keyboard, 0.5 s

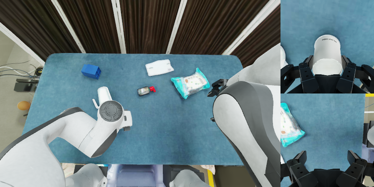R 269 465 126, 0 100 -1, -6 -1 -100, 85. L -157 693 77, -22 97 -4, 18 0 -98, 58. Camera 775, 0 93 36, 100 0 0

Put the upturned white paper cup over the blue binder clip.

L> f2 x1
